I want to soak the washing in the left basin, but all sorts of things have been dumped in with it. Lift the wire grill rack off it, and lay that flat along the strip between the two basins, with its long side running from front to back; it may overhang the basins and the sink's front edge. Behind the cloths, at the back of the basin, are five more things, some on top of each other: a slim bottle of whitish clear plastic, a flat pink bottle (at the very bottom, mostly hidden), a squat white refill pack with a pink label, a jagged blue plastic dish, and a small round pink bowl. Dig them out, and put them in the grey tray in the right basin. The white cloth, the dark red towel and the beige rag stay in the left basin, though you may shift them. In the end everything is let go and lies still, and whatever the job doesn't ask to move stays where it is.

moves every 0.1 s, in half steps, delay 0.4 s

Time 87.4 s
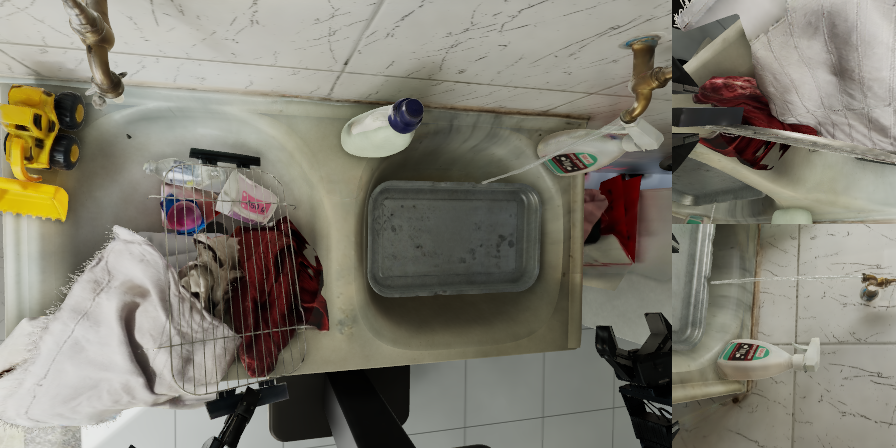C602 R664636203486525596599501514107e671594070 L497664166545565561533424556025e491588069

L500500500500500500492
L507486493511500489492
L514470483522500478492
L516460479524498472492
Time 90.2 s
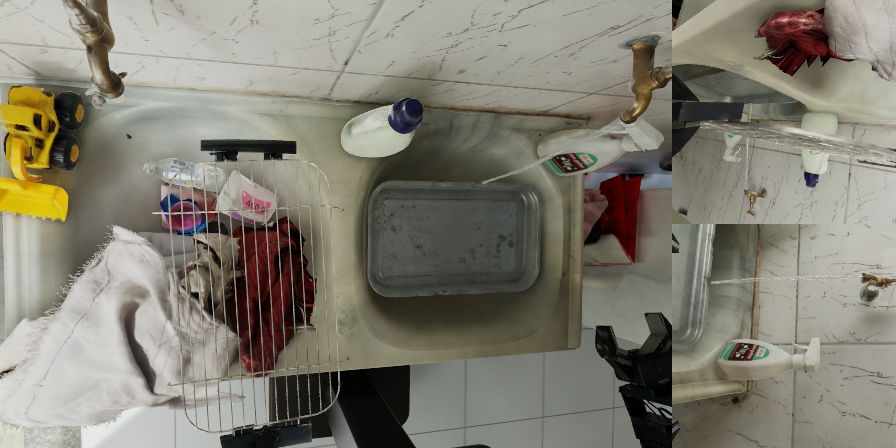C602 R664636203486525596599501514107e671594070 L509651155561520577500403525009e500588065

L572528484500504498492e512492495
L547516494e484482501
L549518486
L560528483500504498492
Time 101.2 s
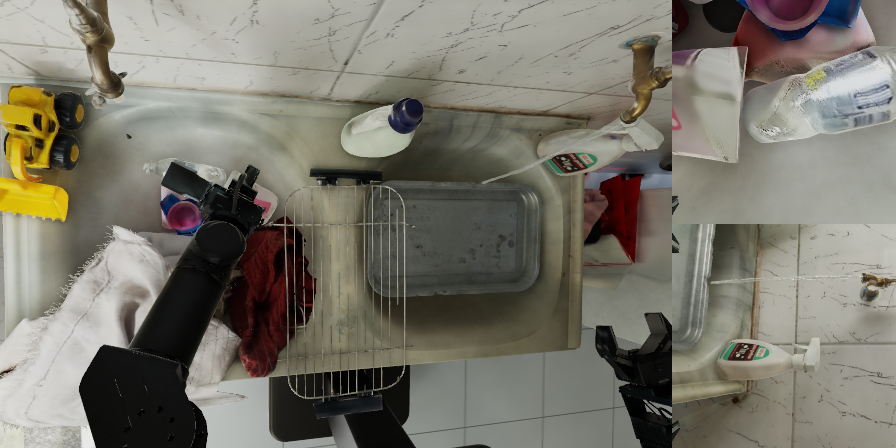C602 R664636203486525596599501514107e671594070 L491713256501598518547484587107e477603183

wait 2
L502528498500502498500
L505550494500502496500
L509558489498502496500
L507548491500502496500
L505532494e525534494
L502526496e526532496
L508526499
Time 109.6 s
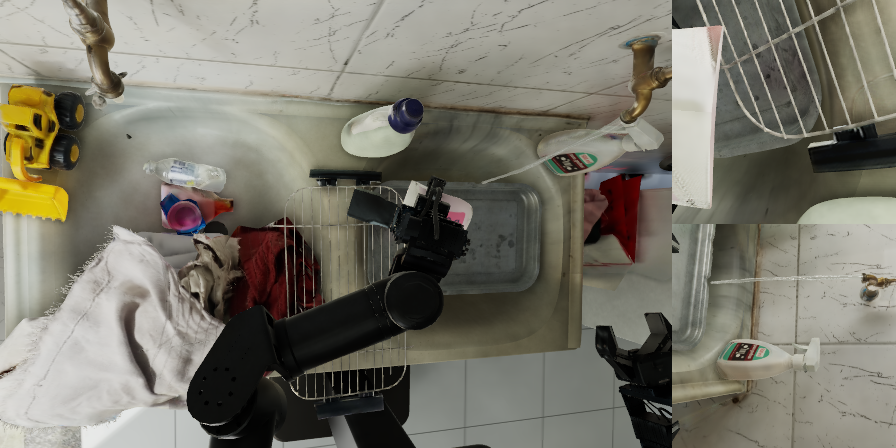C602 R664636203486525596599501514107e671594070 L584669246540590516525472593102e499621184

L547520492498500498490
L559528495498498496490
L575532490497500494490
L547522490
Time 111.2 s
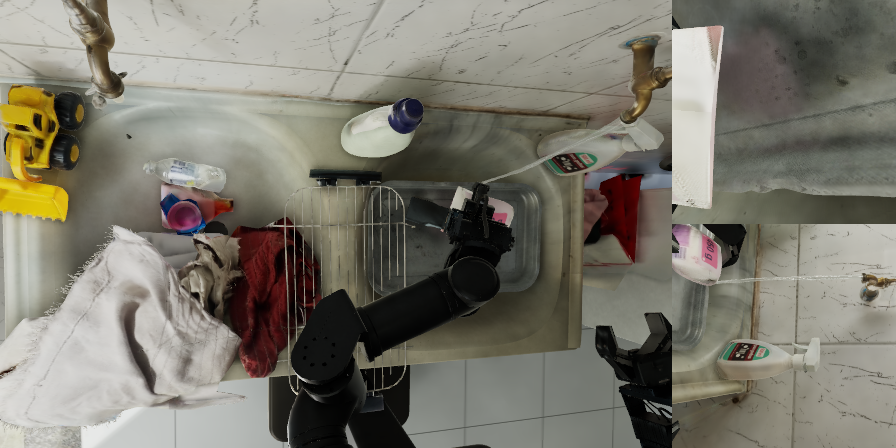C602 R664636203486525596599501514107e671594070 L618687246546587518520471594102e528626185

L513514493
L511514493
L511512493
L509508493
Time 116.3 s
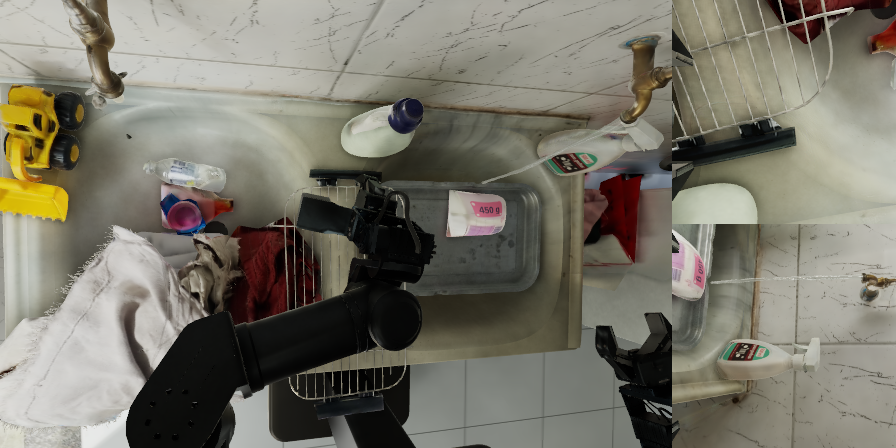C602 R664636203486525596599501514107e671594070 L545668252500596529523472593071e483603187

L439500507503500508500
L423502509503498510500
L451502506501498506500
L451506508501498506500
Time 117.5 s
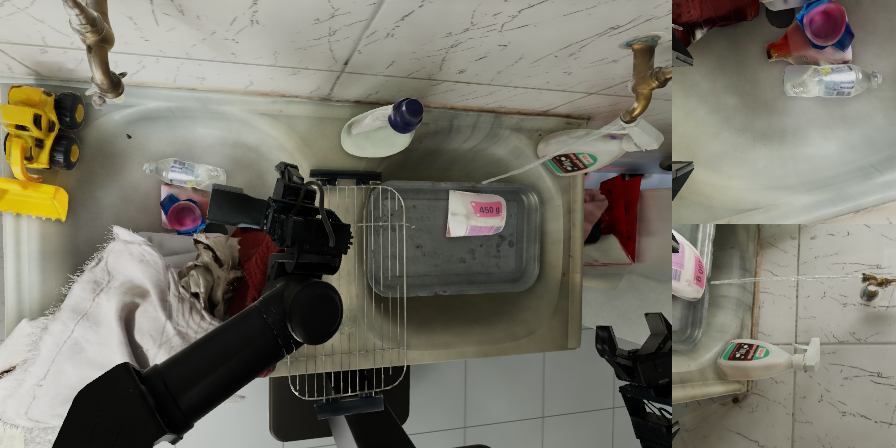C602 R664636203486525596599501514107e671594070 L505671257482592533525472593071e468595177

L437546507499496506500
L443550507e504502502
L445554507500498504500e506504505
L465532507
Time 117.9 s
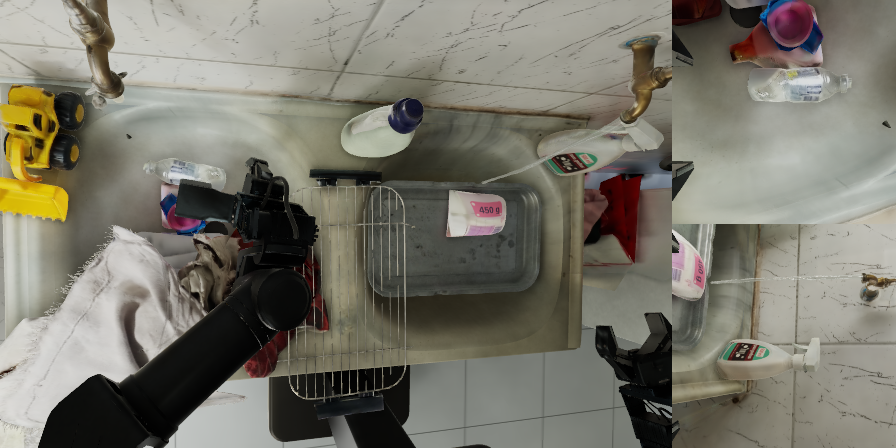C602 R664636203486525596599501514107e671594070 L492678260477591534525472593071e466596175

L469534505
L465548509500502502500
L453556508
L470544503498498504500
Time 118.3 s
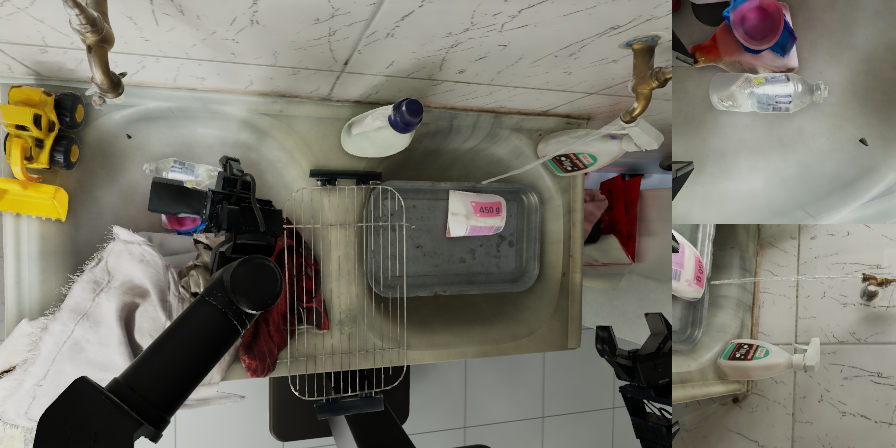C602 R664636203486525596599501514107e671594070 L482685262474590534524472593071e467596175

L474536502
L480534504
L476532502
L482526502500500502500
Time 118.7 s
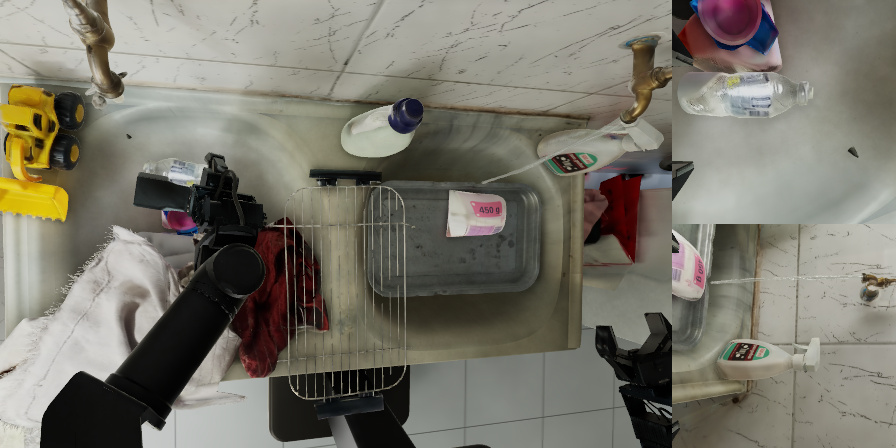C602 R664636203486525596599501514107e671594070 L474694264472590534525473593071e469599176

L488522501
L492520499
L492516499
L494514499
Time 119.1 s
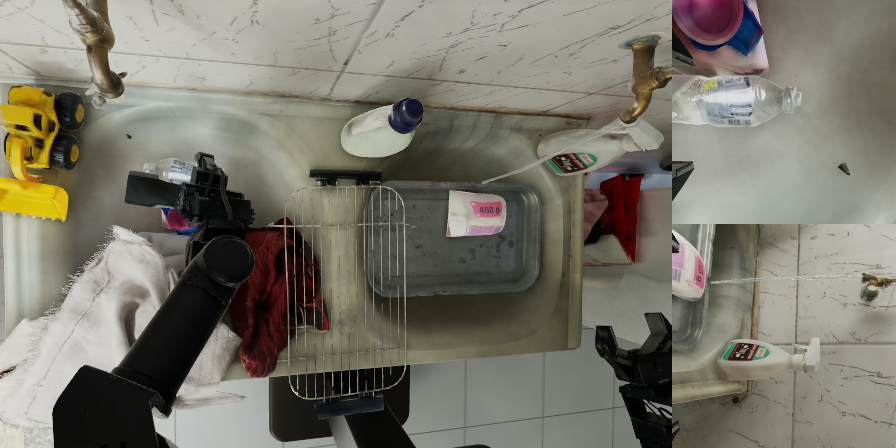C602 R664636203486525596599501514107e671594070 L470699265471590534525473593071e471601177

L496512500
L498512500
L498514500
L498512498
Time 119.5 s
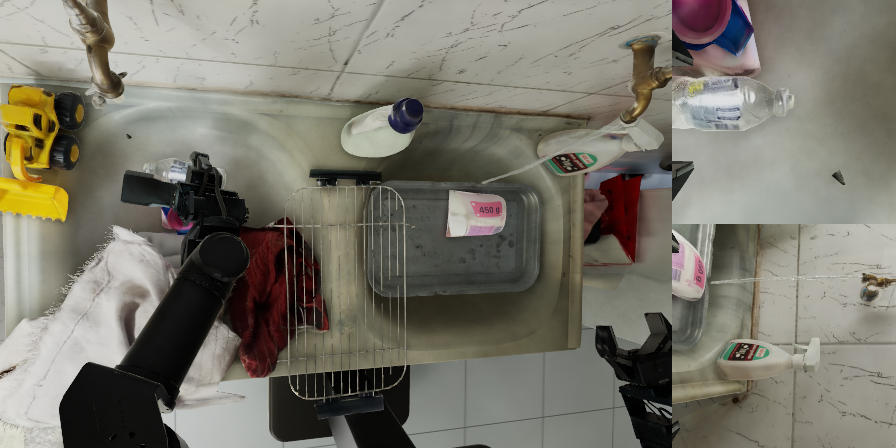C602 R664636203486525596599501514107e671594070 L467702266471589534525473593071e473603178

L500508496
L502506498
L504506498
L504504498
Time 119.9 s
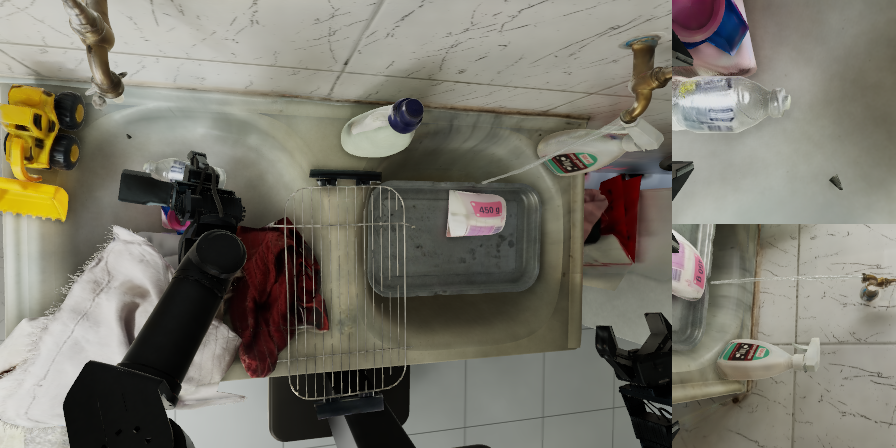C602 R664636203486525596599501514107e671594070 L465704266471589534525473593071e474604179

L504504496
L504504496
L504504498
hold
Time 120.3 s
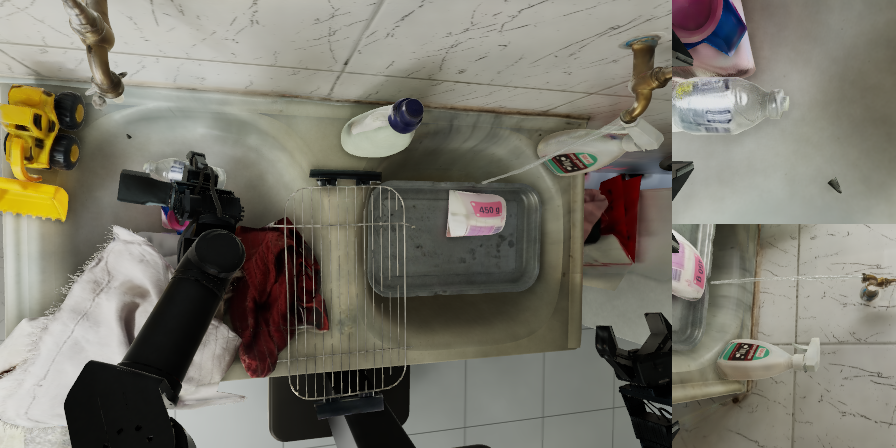C602 R664636203486525596599501514107e671594070 L465704266471589534525473593071e474604179

hold
hold
hold
L498522504502500502500
L495540508
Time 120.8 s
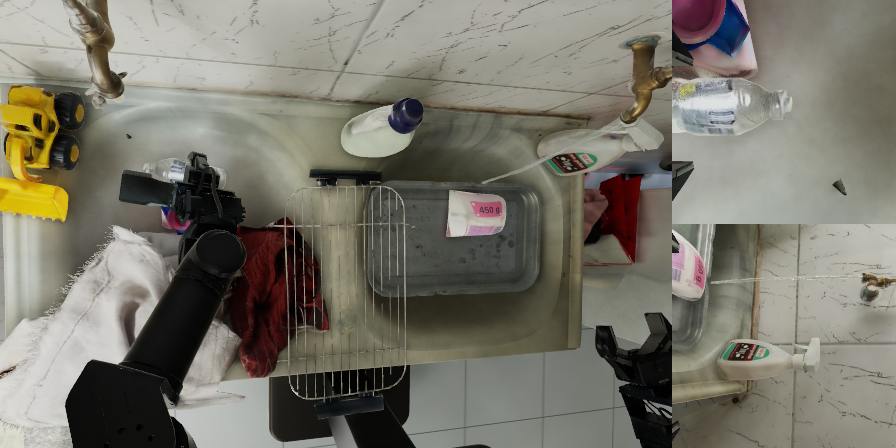C602 R664636203486525596599501514107e671594070 L466704266471589534525473593071e474604179

L498546504
L496536504500500502500
L496528504
L496524502
L496518502
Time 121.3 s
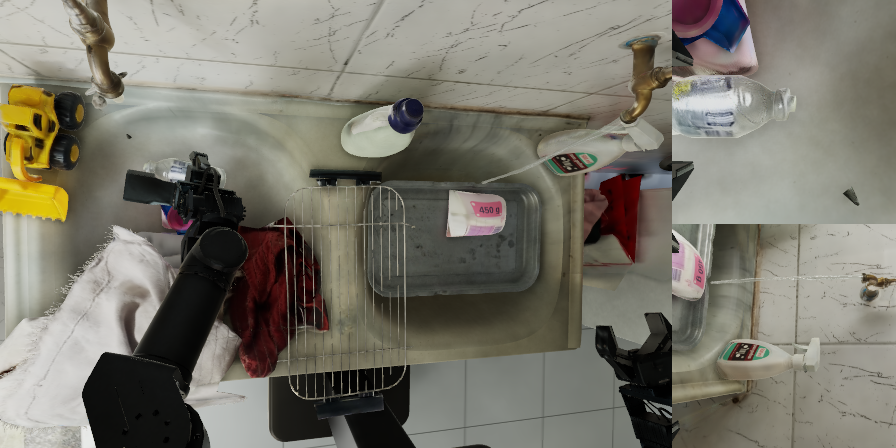C602 R664636203486525596599501514107e671594070 L466710267470589535526472593071e479607181

L498514502500500502500
L498512502
L500512502
L498512500
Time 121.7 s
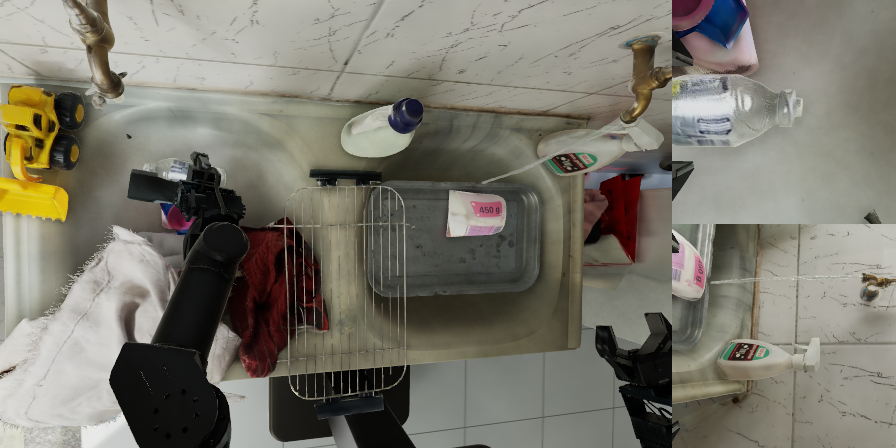C602 R664636203486525596599501514107e671594070 L465715268470589535526472592071e484611183

L500510500
L498504500500500502460
L500498500500500502460
L500498500500500500460
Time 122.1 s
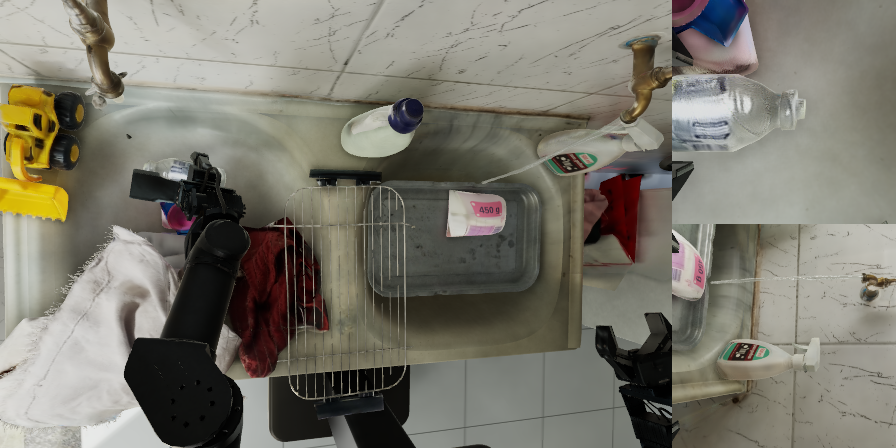C602 R664636203486525596599501514107e671594070 L465717268469588535526472592071e487612184

L500498502500500500460
L498498502500500500460
L498496502500500500460
hold
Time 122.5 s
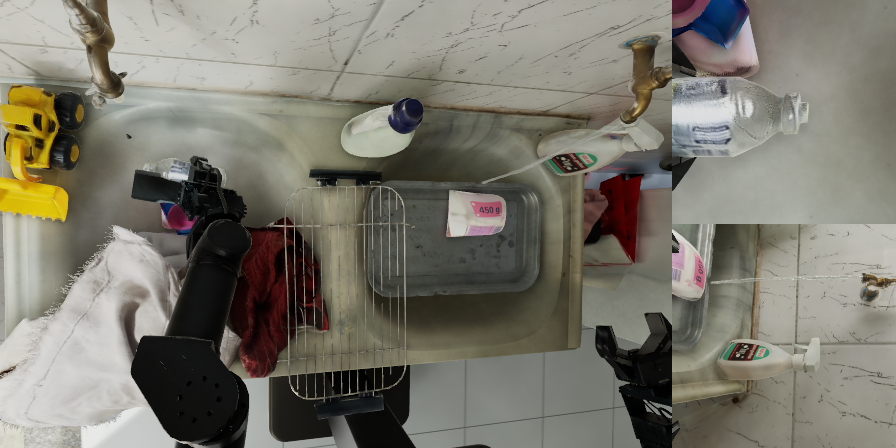C602 R664636203486525596599501514107e671594070 L465718268469588535526473593055e488613184

hold
hold
L486454497
L473412492
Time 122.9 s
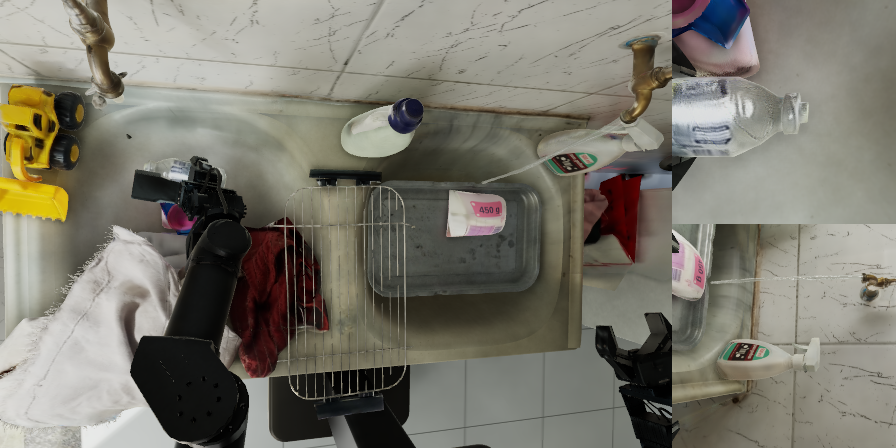C602 R664636203486525596599501514107e671594070 L465718268469588535527473593055e487612184

L462388493
L471388491
L484432497
L496474504
L506500501
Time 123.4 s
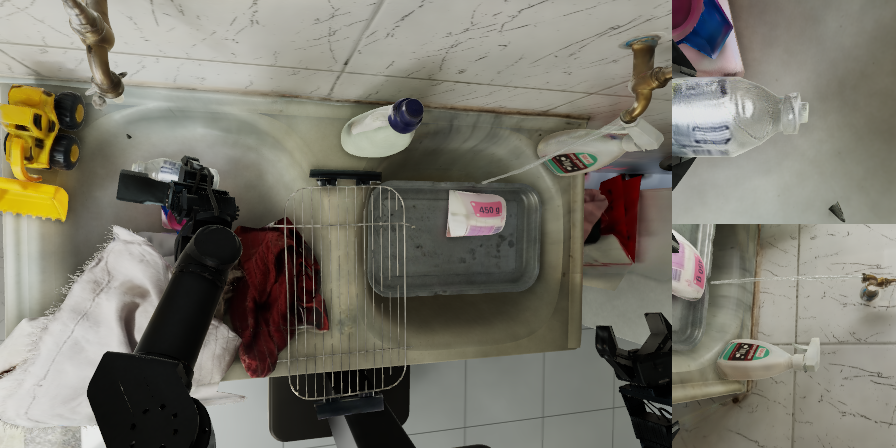C602 R664636203486525596599501514107e671594070 L461707266468589534526474593055e477606180

hold
hold
L533464495502508496490
L563428489503518492490
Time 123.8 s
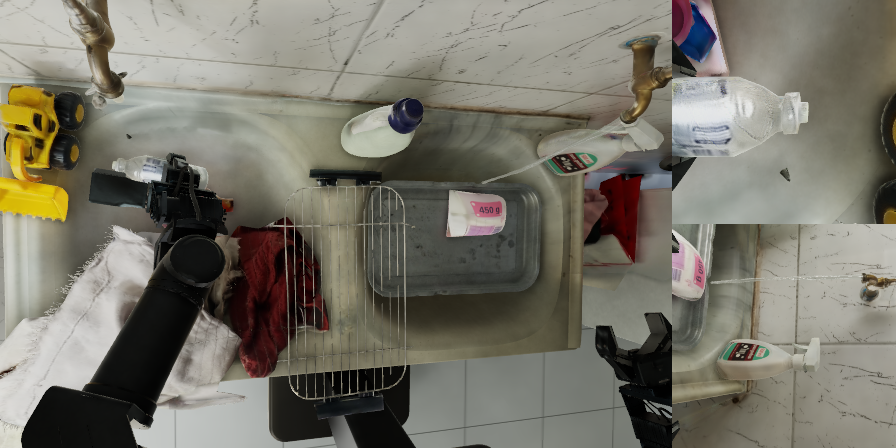C602 R664636203486525596599501514107e671594070 L458696266469588535526473593055e468598175

L575408490503520488490
L577408491505520488490
L581416489505522488490
L584424485505522488490
L588432485505520490490
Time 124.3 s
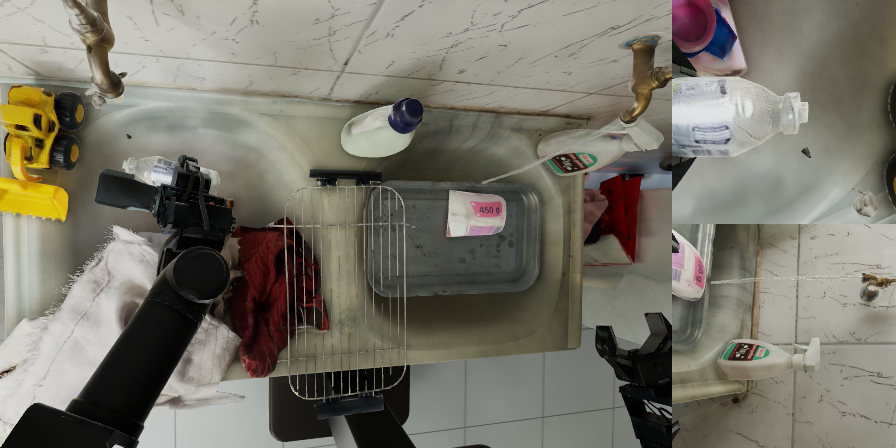C602 R664636203486525596599501514107e671594070 L468685263476590538534471590055e463593171

L590440484503522490490
L584454485503520490490
L571466488503516490490
L565474488503514492490
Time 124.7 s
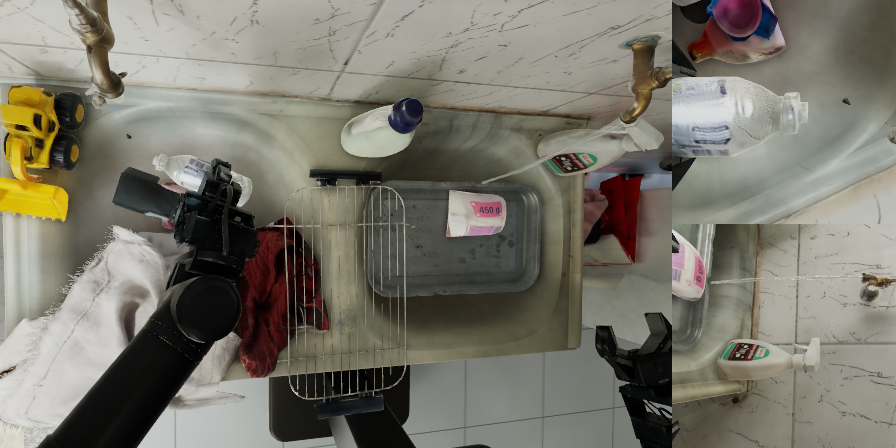C602 R664636203486525596599501514107e671594070 L485670260489590543544466583055e458587166

L565478486503514492490
L569482486503514492490
L571484486503514492490
L575488486503514492490
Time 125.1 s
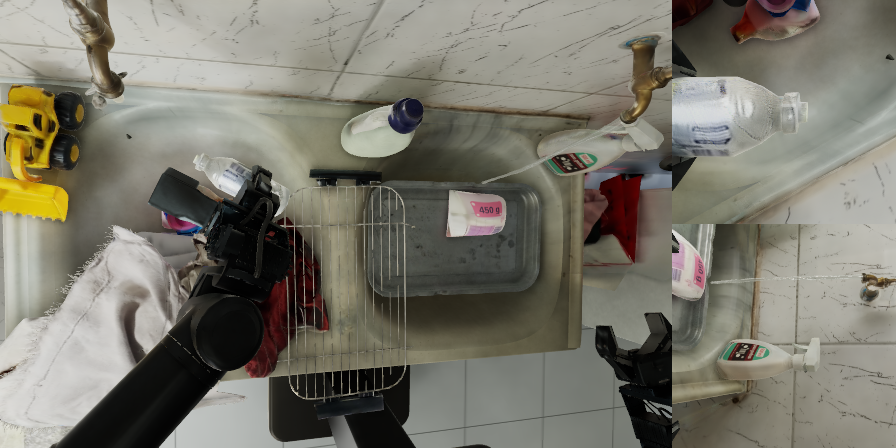C602 R664636203486525596599501514107e671594070 L499663258499589545551462577055e457585165

L576492484503514492490e508496519
L578496483503516492490e510498521
L549498488500510496490
L549498490500510496490
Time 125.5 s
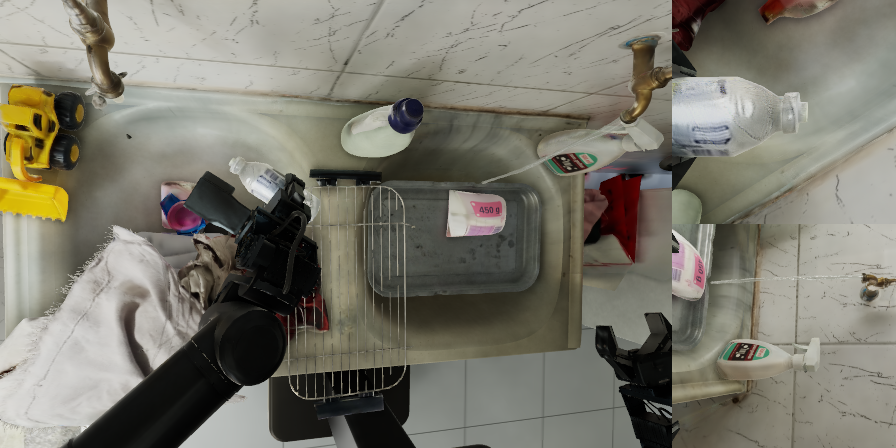C602 R664636203486525596599501514107e671594070 L514660254509588546557458570055e458585166

L563500487501512494490
L578500483503516492490
L551502486501510494490
L552504484501510494490
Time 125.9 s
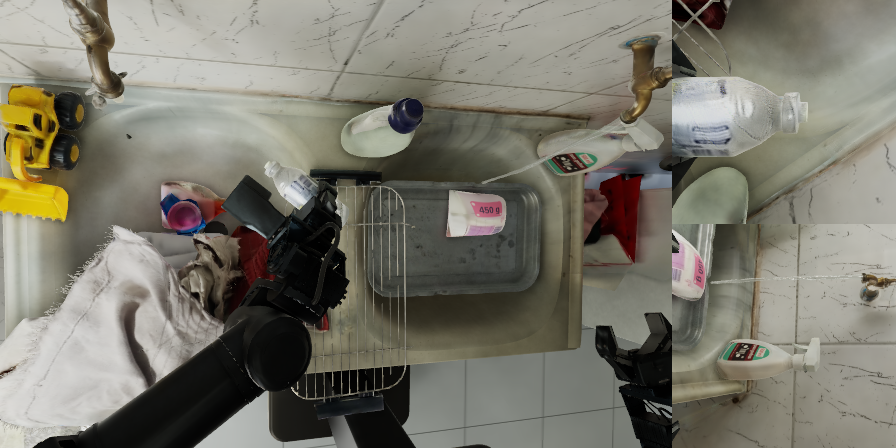C602 R664636203486525596599501514107e671594070 L525659252516587546560455565054e459585169

L564502483501512494490
L578502479501514492490
L552502484501510494490
L552504484500510496490
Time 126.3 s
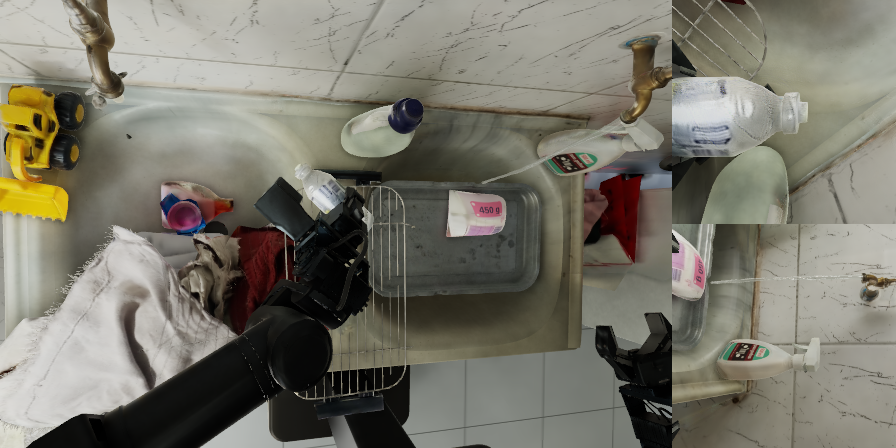C602 R664636203486525596599501514107e671594070 L538658250524586545564451559054e462587172

L564502483501512494490
L578502479501516492490
L552502484501510494490
L552504484500510496490
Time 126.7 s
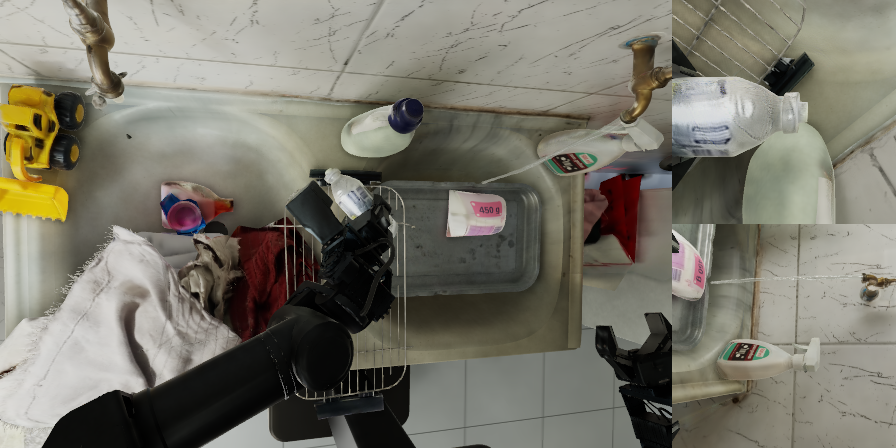C602 R664636203486525596599501514107e671594070 L549658247531584544566448554054e465589176

L564502483501512494490e526504528
L576502480501516492490e531506533
L547500490502510496490
L547500490502510496490
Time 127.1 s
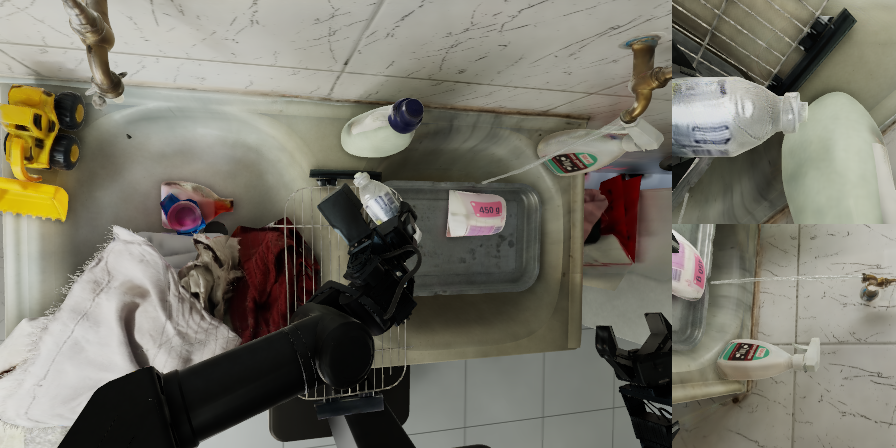C602 R664636203486525596599501514107e671594070 L562658244538582542568444547054e469592180

L561500485501512494490
L576502482501514492490
L551504486501508494490
L549504486500510496490
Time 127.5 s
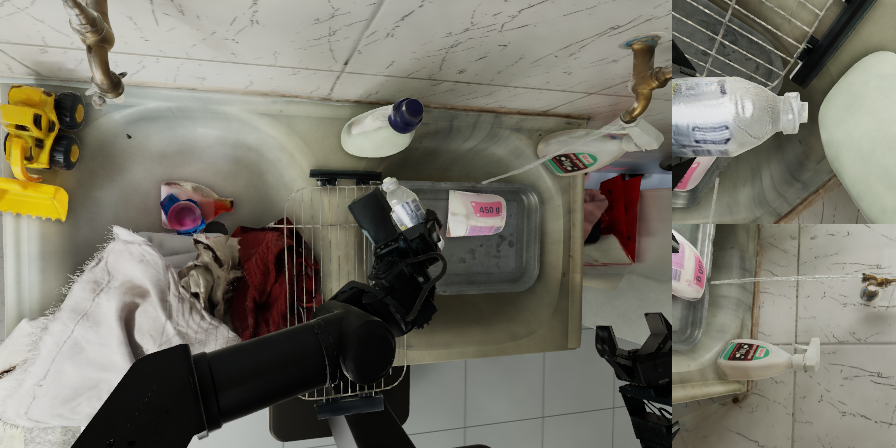C602 R664636203486525596599501514107e671594070 L573658242544580540570441541054e473593185

L561502485501512494490
L574500482501514492490
L549502486500510496490
L549502486500510496490
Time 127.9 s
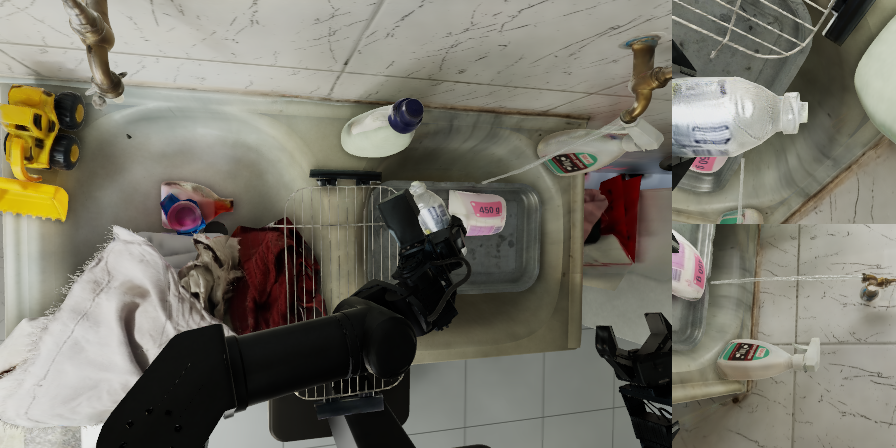C602 R664636203486525596599501514107e671594070 L586658239551578536570438535054e480596189

L561502485503512494490
L576502480503514492490
L549504486500510496490
L549504486500510496490
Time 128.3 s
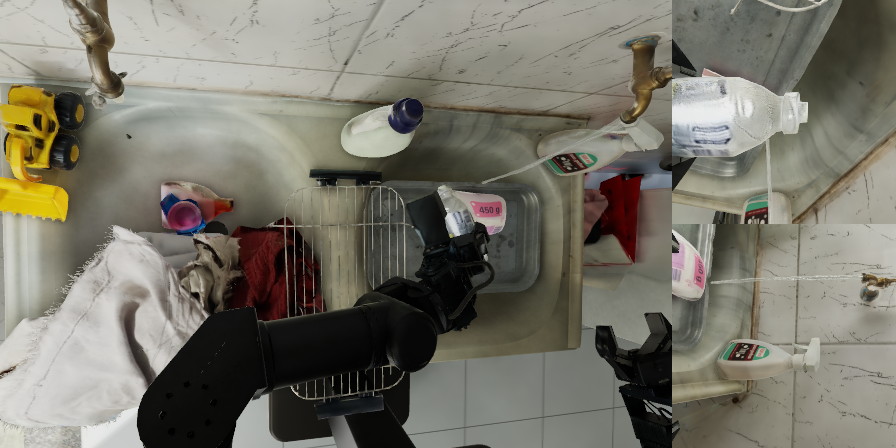C602 R664636203486525596599501514107e671594070 L597657236557576533570435529054e486597193

L561502487501512494490
L576502480501514492490
L549504486501508494490
L547510486500510496490
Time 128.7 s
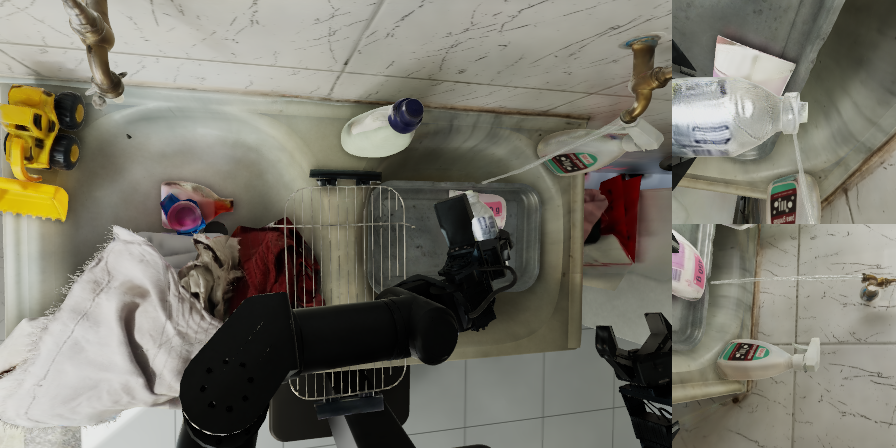C602 R664636203486525596599501514107e671594070 L608657233562573529570432522054e493599196

L560516485501512494490
L570518482501514494490
L564532483501512494490
L560544485501512494490
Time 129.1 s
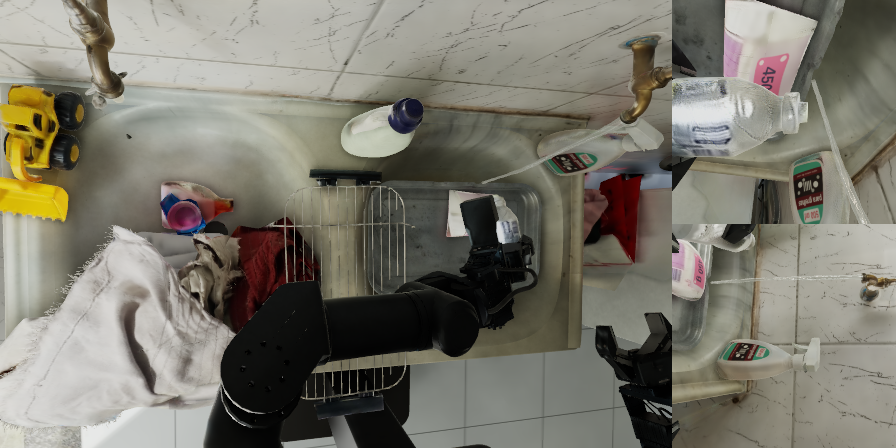C602 R664636203486525596599501514107e671594070 L621657231568569524568428515054e503601199

L552550482500512496490
L545554486500510496490
L543560488501510494490
L539564487500510496490
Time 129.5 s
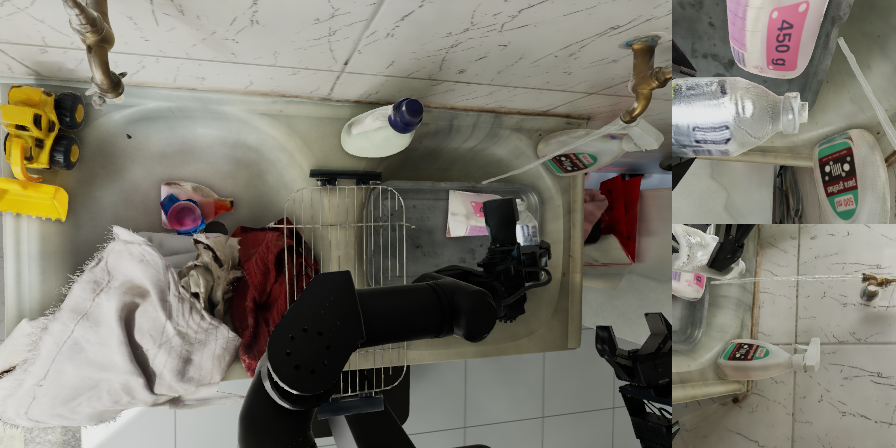C602 R664636203486525596599501514107e671594070 L633661228573566519565425509054e511604200

L527548490500506498490
L521540494
L518538496500502500490
L517536491
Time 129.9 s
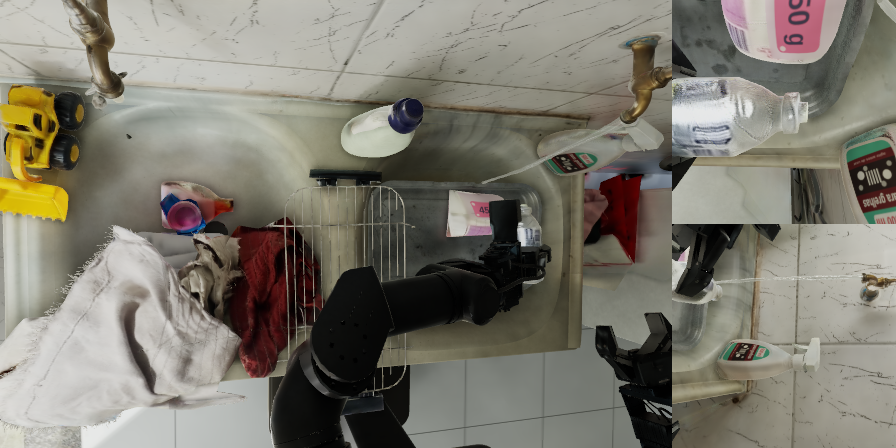C602 R664636203486525596599501514107e671594070 L643671225577562513563422503054e521607200

L512530495500502500490
L510526495e517522483
L508520497e515522483
L510516495496500498490
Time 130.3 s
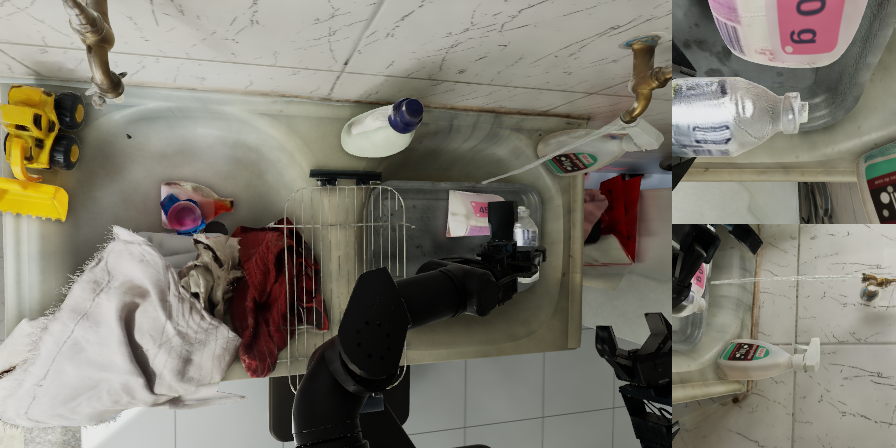C602 R664636203486525596599501514107e671594070 L647679225578562512562422501054e528610198

L508512497
L506512499
L506512497
L506512495
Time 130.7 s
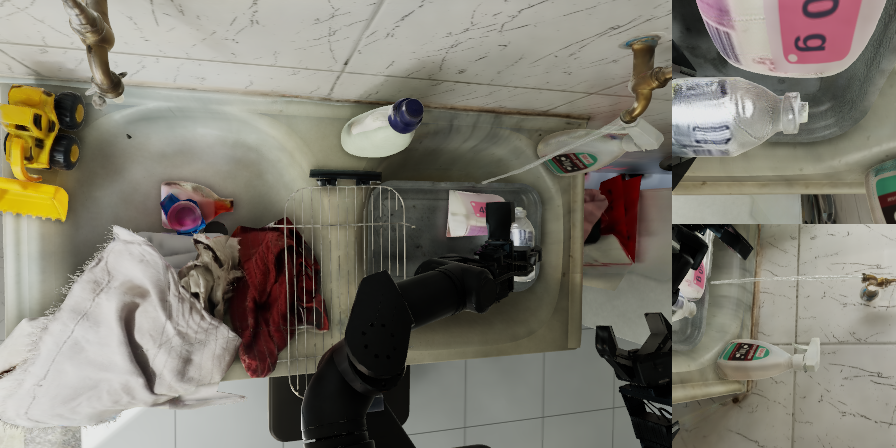C602 R664636203486525596599501514107e671594070 L649683224578562511562422500054e532613196

L505510494
L502506496
L502502498e501512490
L502502498e501510492
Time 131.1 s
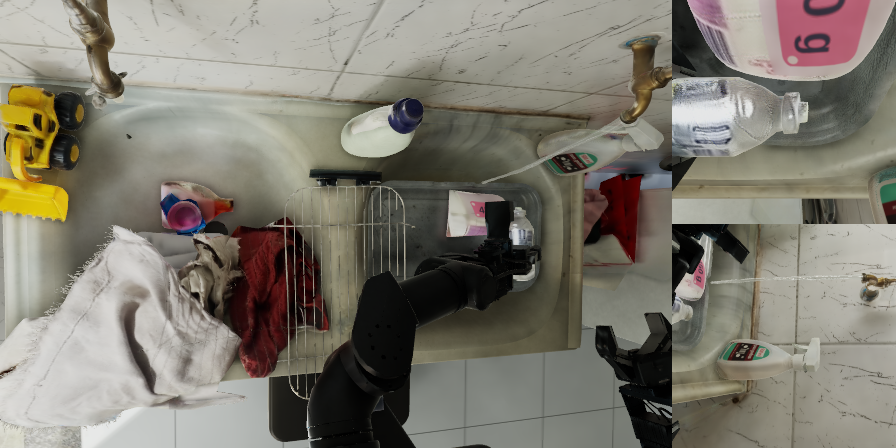C602 R664636203486525596599501514107e671594070 L650685224578561511561421500054e534614195

hold
hold
hold
L502498500500502500515
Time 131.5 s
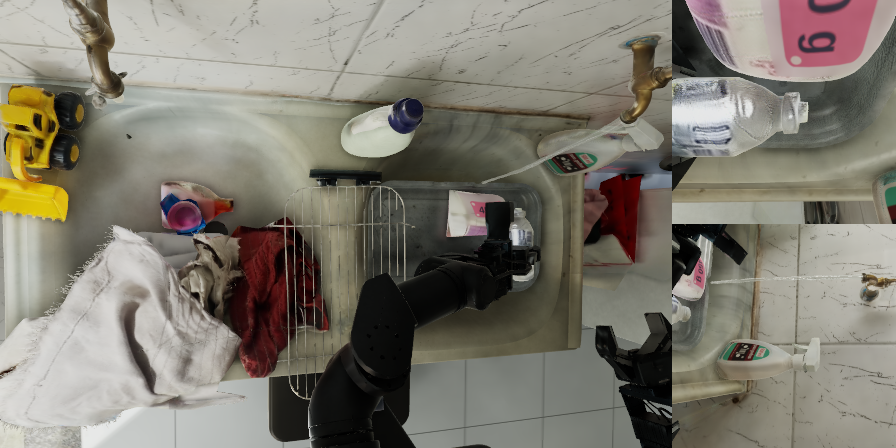C602 R664636203486525596599501514107e671594070 L651686224578561510562421499054e534615194

L502496500500502500515
L502498500500500500513
hold
hold
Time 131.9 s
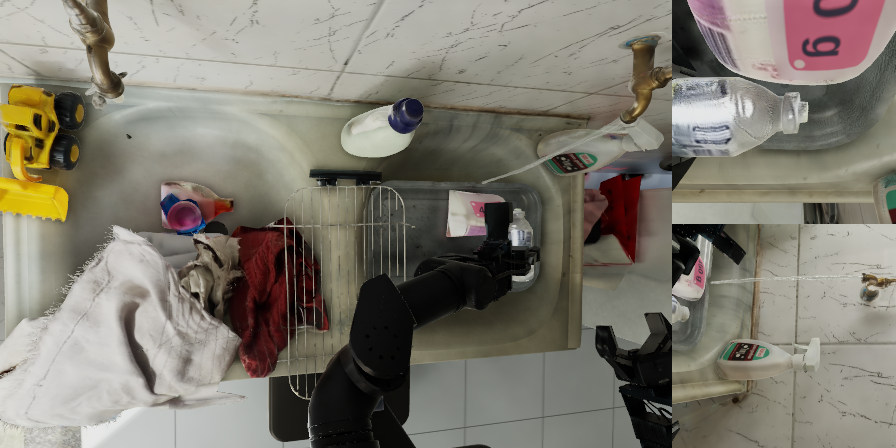C602 R664636203486525596599501514107e671594070 L651686224578561510562421500055e534616193

hold
hold
hold
hold
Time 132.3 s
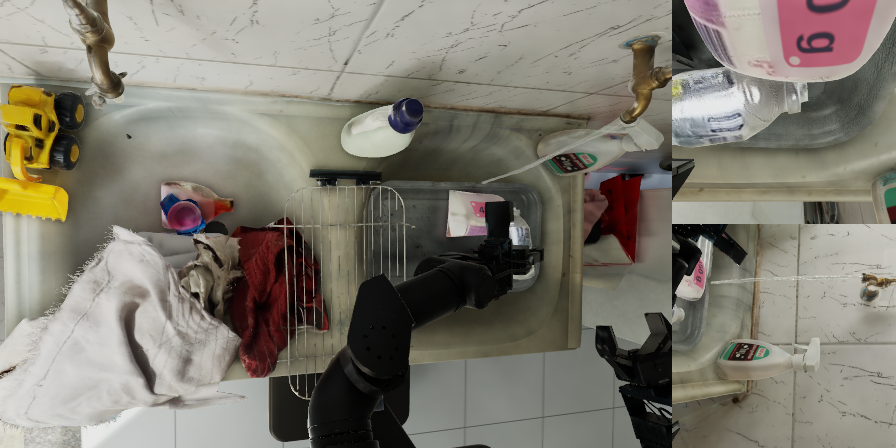C602 R664636203486525596599501514107e671594070 L651686224578561510562421500068e534616193

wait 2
L466466497
L434434496500500504500
L423438509501498510506
L431452514501500514506
L433462512501500514505
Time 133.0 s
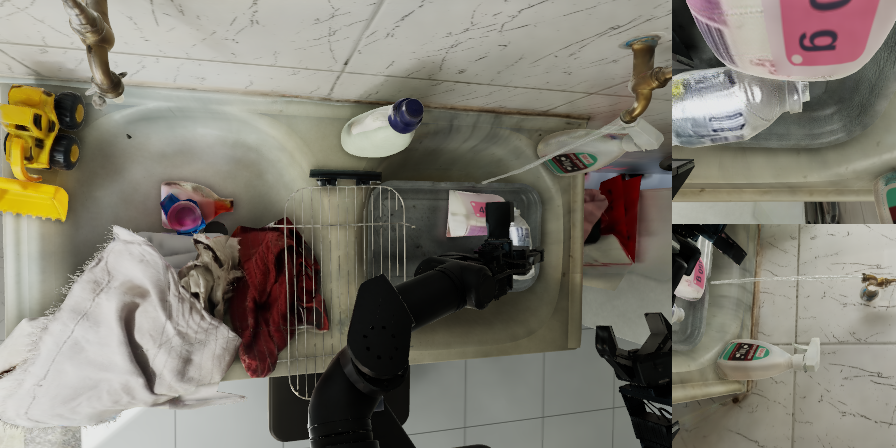C602 R664636203486525596599501514107e671594070 L650685223578562509562421499068e532616193

L457474514501500508500
L457478512501500510511
L441478513499500516510
L430472520501498516507
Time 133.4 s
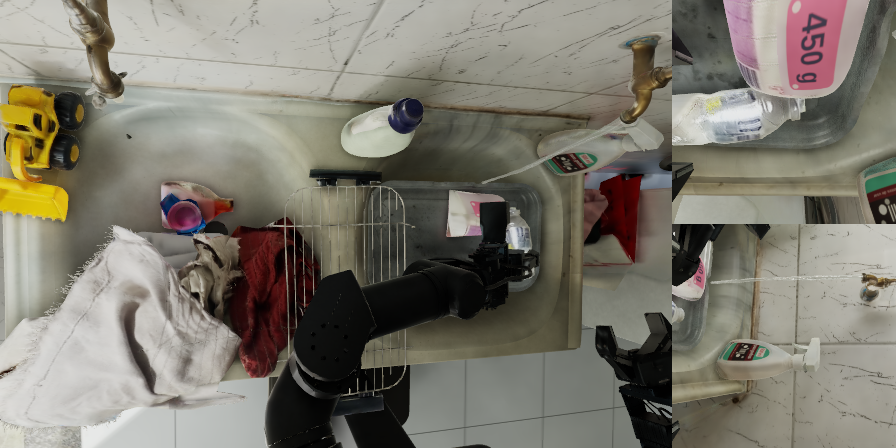C602 R664636203486525596599501514107e671594070 L636675223573568509569427500073e518612197

L454478516501498510500
L453482512501500510500
L437484513501500514500
L424484520501498514500
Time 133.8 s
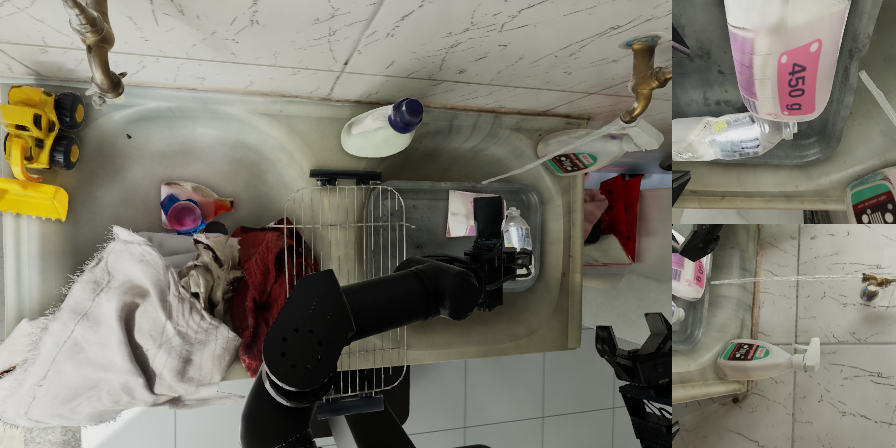C602 R664636203486525596599501514107e671594070 L623671226564576509576435500083e509607198

L453486514499500508500
L453492514501500508500
L439494515501498510500
L424494518501498512500
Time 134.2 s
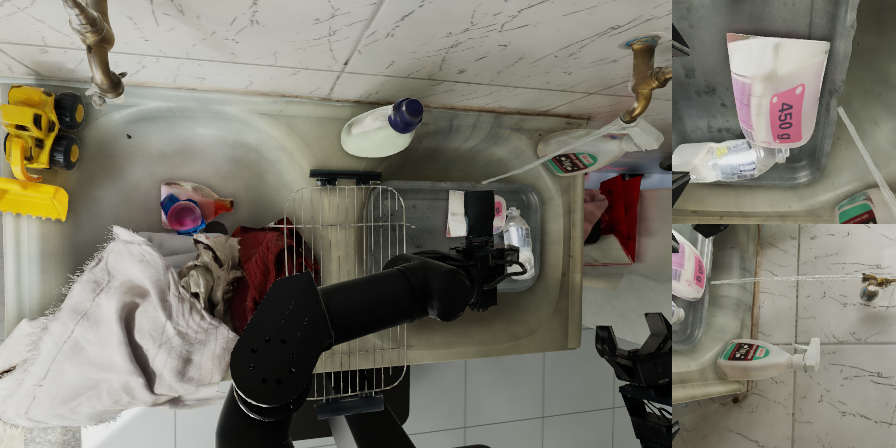C602 R664636203486525596599501514107e671594070 L613668227558581509581441500083e503603198

L449496512499500508500
L451498514499500508500
L437502513499500510500
L422504519501498510500
